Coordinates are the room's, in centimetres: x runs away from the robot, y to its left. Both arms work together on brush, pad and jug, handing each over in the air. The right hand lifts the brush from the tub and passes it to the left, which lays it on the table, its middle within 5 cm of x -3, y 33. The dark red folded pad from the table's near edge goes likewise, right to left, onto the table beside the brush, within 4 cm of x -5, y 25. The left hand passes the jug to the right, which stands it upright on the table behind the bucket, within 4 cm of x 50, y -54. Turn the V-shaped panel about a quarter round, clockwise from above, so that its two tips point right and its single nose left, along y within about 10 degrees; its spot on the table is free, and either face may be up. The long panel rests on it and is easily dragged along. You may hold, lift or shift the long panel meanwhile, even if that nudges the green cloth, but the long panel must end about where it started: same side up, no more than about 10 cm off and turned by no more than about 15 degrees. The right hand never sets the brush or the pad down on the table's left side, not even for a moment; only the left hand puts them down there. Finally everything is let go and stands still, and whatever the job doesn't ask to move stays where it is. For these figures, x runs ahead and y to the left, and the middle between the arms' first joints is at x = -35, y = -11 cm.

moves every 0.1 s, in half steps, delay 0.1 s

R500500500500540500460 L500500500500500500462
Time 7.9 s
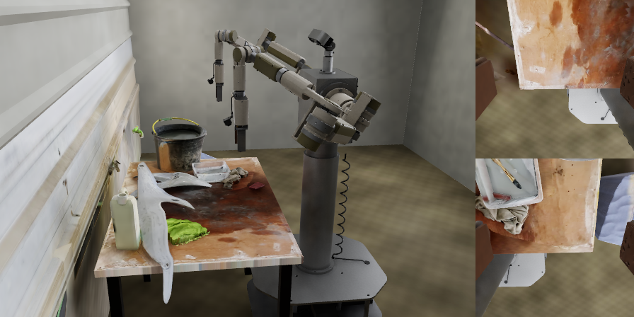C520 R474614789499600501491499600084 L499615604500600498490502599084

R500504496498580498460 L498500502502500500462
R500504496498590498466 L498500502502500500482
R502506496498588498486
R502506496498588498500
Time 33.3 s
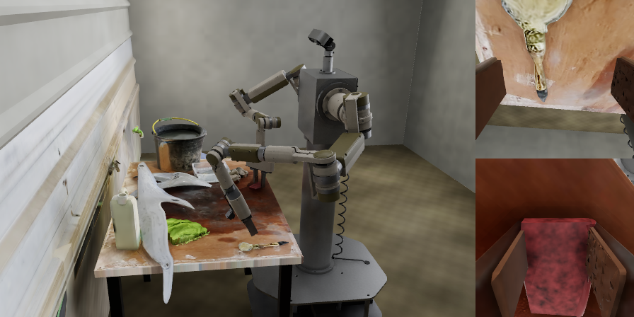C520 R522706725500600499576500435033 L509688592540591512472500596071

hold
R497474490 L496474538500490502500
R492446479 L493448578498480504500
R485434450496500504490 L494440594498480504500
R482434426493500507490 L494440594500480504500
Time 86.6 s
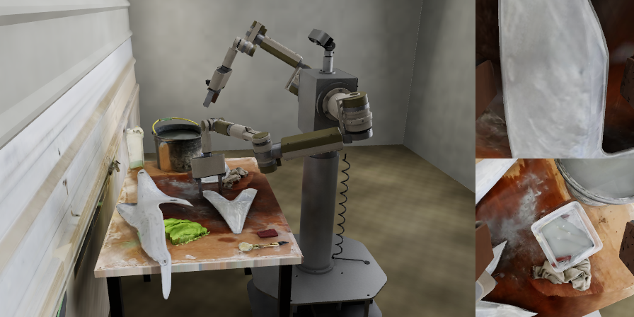C520 R464610745460591513528499596083 L467693685507599486588500547084

L527408471500488502500
L546422453500482502500
L559432440500476502500
L566436435502474500500
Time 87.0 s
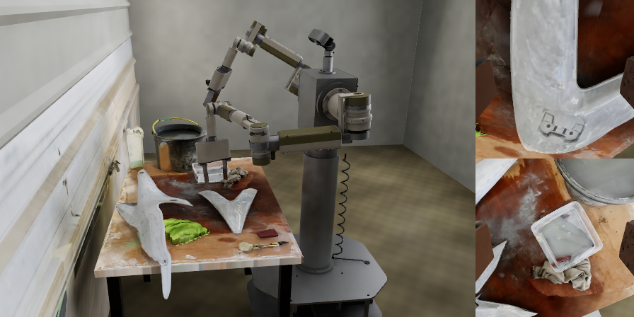C520 R464610745460591513528499596083 L477676677508599486581501558084

L566436435502474500500
L564436433500474500500
L564436433500474500500
L566436435500474502500
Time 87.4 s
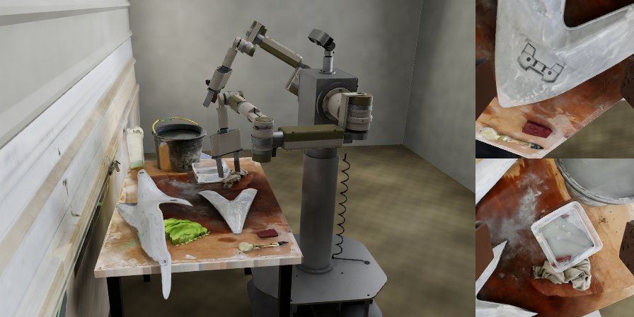C520 R464610745460591513528499596083 L492663663511599489568500573084

L566436435500474502500
L536462462500486500500
L508488487
hold
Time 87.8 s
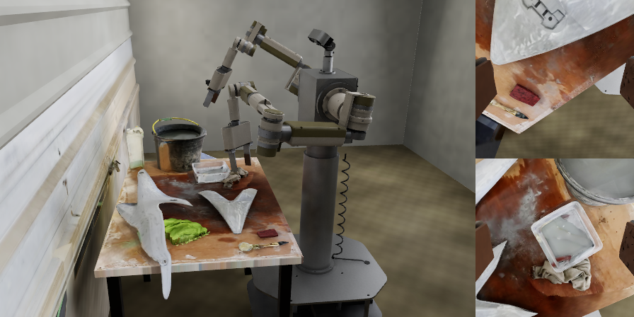C520 R464610745460591513528499596083 L501655655512599489560501580084

hold
hold
hold
hold
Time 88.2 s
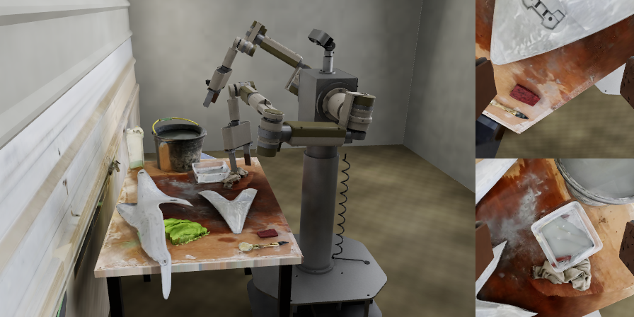C520 R464610745460591513528499596083 L501655655512599489560501580084

hold
hold
hold
hold
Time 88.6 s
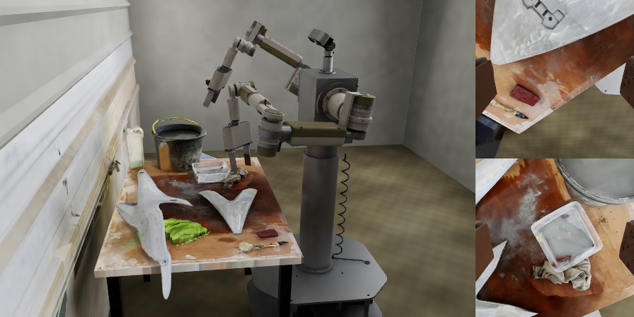C520 R464610745460591513528499596083 L501655655512599489560501580084

hold
hold
hold
hold
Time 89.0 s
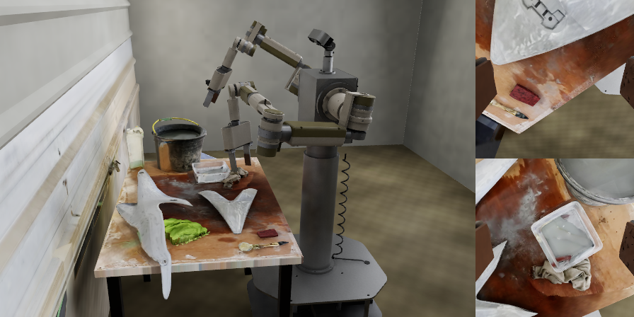C520 R464610745460591513528499596083 L501655655512599489560501580084

done
